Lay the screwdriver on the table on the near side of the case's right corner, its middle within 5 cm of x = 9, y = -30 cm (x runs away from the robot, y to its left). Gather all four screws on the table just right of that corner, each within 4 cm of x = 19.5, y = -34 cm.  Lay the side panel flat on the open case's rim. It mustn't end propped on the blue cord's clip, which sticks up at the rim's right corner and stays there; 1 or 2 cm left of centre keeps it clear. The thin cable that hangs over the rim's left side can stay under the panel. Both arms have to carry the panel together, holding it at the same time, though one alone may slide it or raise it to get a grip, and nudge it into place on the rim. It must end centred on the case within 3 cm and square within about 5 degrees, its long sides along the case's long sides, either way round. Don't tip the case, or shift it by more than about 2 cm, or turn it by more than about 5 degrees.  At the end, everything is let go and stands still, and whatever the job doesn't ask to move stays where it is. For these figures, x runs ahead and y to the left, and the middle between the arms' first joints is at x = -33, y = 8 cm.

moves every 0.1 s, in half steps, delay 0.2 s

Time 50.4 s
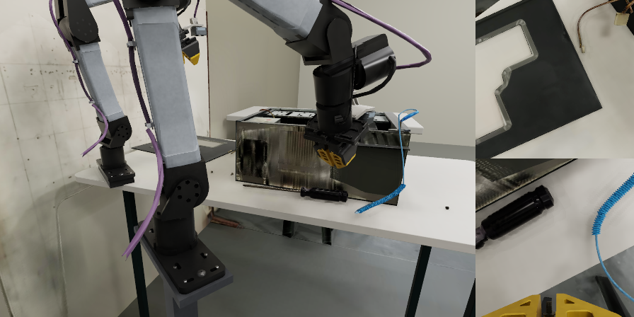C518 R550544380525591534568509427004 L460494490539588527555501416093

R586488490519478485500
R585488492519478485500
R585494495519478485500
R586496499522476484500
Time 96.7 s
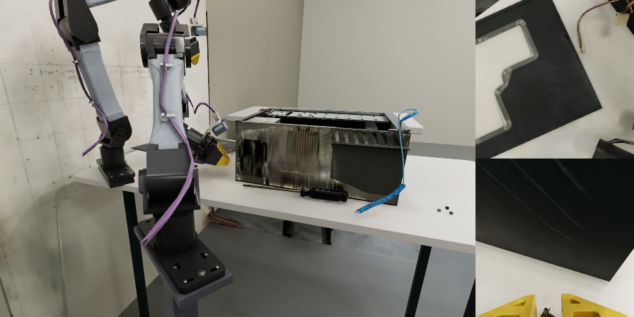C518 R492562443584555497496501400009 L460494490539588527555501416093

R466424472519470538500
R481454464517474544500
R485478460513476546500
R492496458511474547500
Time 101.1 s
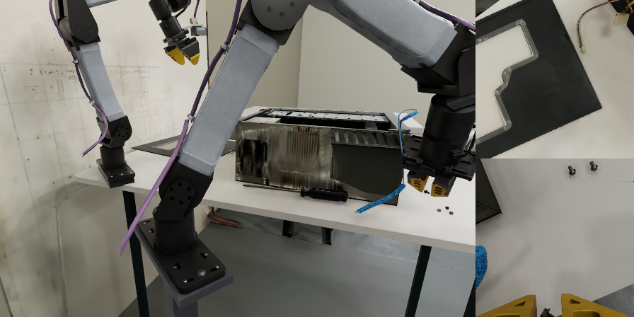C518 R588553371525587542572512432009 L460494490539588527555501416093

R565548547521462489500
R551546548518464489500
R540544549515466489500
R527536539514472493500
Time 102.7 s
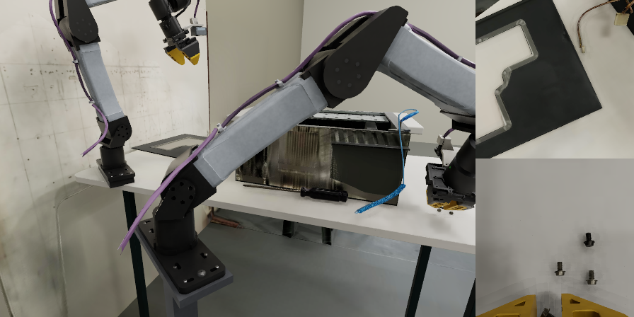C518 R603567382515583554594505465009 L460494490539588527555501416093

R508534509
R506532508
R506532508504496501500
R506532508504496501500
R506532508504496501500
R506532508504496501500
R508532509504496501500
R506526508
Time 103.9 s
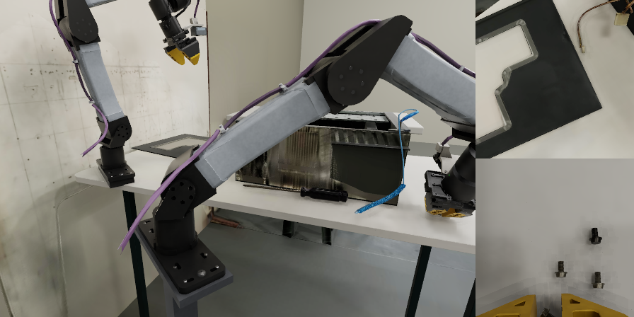C518 R603571382513583554594506466009 L460494490539588527555501416093

R506504508
R506506508
R506506508
R506506508
R506504508
R506506508
R505504507
R505506507
R505506507
R505504507
R505504507
R505504507
R505504507
R505506507504500498514
R503506505503500500511
R502504504503500500506
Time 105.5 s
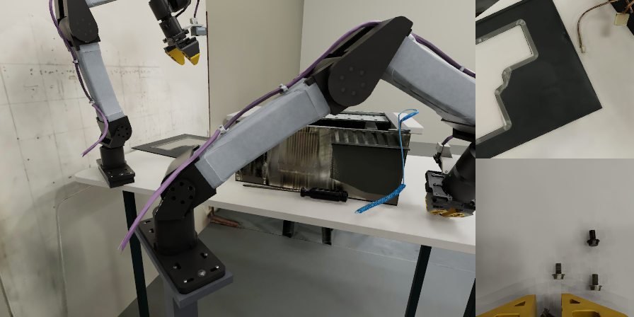C518 R604571383514583554594506467014 L460494490539588527555501416093

R500506503
R500506503
R500506503
R500488503503500497500
R500470503502500494500
R502446504504500490500
R502424504503500487500
R502400504505500483500
R502378504504500477500
R504370496515512486500
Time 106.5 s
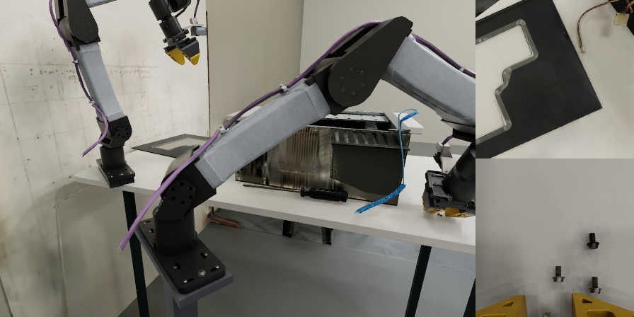C518 R604570383514583555594506467021 L460494490539588527555501416093

R505374488523522499500
R491390471523536510500
R477396453519546517500
R455398436508552515500
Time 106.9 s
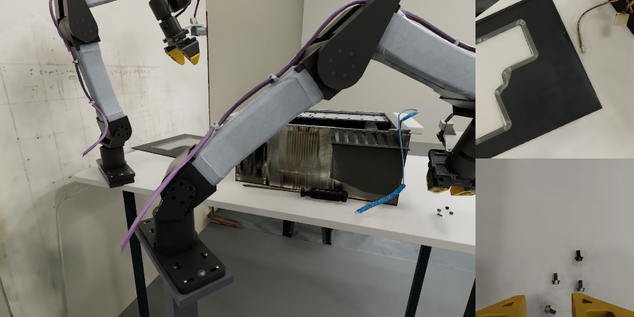C518 R605558384520579558593504463021 L460494490539588527555501416093

R439402433501554511500
R451422449498544506500
R453436456492544501506
R449452455487546502506
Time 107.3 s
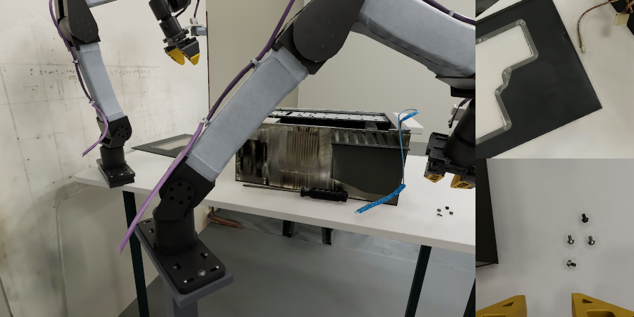C518 R597550377522580556583514446021 L460494490539588527555501416093

R451464459489542504500
R448456468489546501500
R445458478490548499500
R449464482493542499500
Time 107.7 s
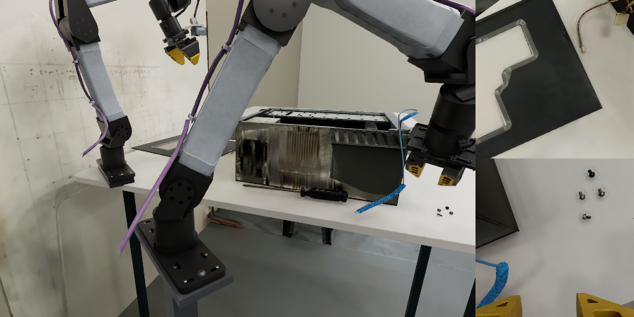C518 R587547373526584547571517432026 L460494490539588527555501416093

R447464496494546500507
R447470506497550500507
R451476504497544500500
R450476512501546501500
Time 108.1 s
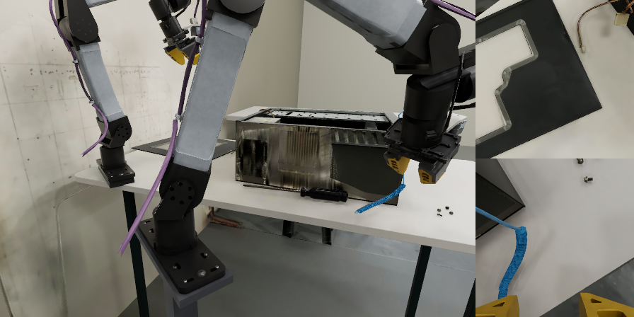C518 R576546372529588538555518418032 L460494490539588527555501416093

R451476516503550500500
R457482513503546500500
R452482519506546500507
R453482520508552499507
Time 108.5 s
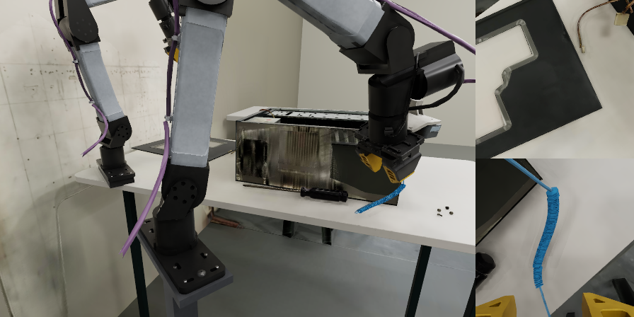C518 R565547377528590533540521411032 L460494490539588527555501416093

R456484517507546498500
R452486521511548496500
R450488520514552496500
R454490516514548496500
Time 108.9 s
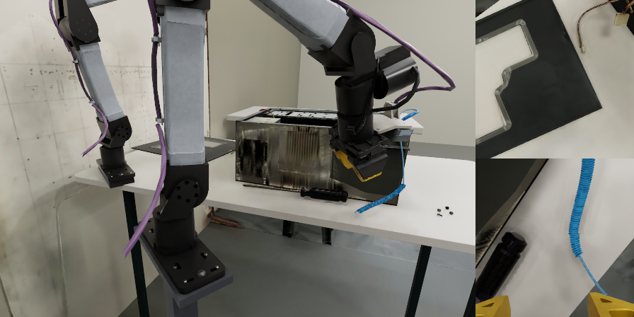C518 R557547382528591532525525406039 L460494490539588527555501416093

R455494521518548497500
R459498525523550499500
R466500518521544497500
R479502521523542499500
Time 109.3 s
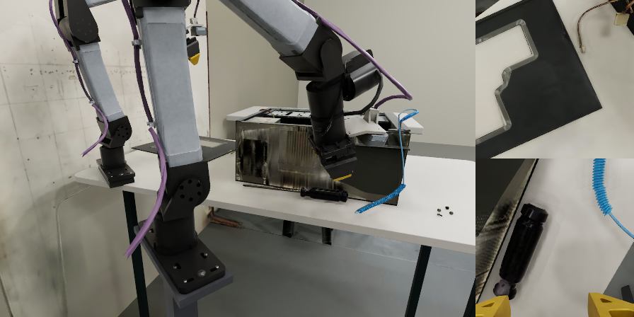C518 R547550388529590532508531405039 L460494490539588527555501416093

R493500523524540497500
R496504526524538497500
R500498518521530494500
R508496515518528495500
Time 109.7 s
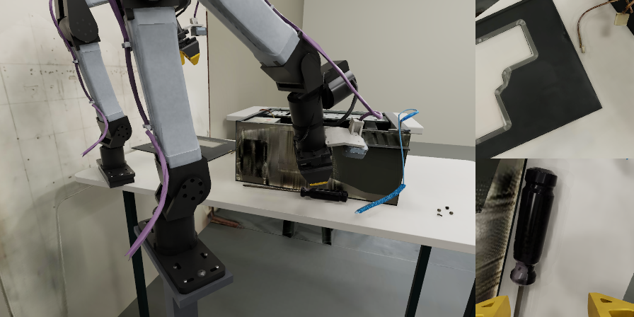C518 R540554393528589535490540409039 L460494490539588527555501416093

R515496513517526493500
R515498513515522495500
R512504511513520498500
R509506505510516498500
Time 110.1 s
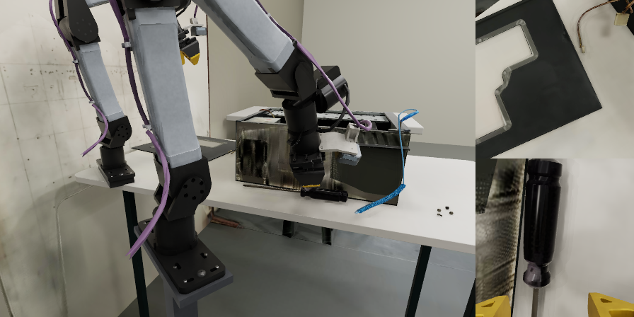C518 R540555395530587538482545412039 L460494490539588527555501416093

R509508505507516498500
R509508505507516498500
R510510506508516499500
R510506501507514498500
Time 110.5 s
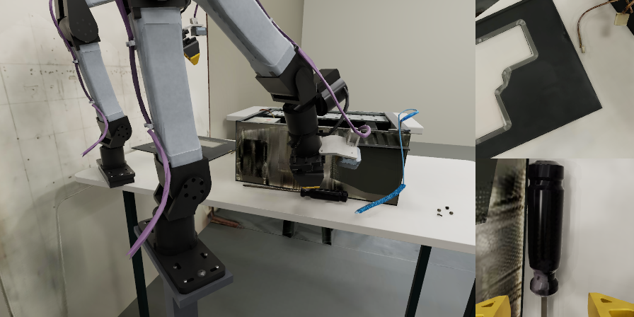C518 R541557397531587539475547415039 L460494490539588527555501416093

R508500499505512497500
R507496498505510494500
R505496497504508496500
R505496497502508494500
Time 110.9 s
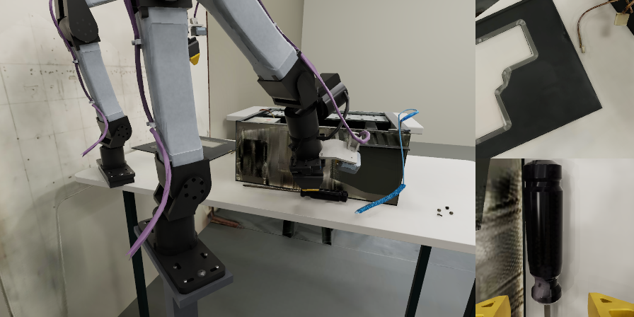C518 R542558398531587539472547416039 L460494490539588527555501416093

R503498497502506494500
R503498497502506494500
R504498496502506494500
R504498496502506494500
R502498494502506494500
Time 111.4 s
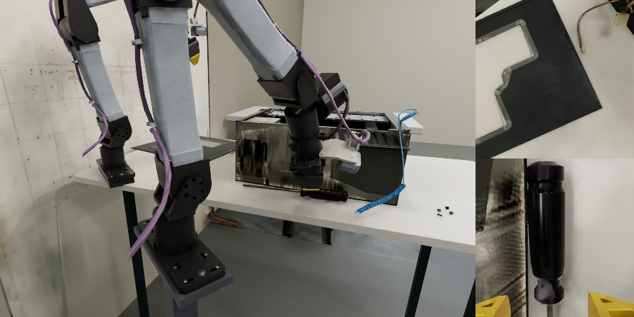C518 R542558398531586539472548417039 L460494490539588527555501416093

R502498494502506494500
R502498494501506496500
R502498494501506496500
R502498494501506496500
R502498494501506496500
R502496494502506494500
R502496494502506494500
R502496494501506496500
R505494497502506494500
R505492497502506494500
R504492498502506494500
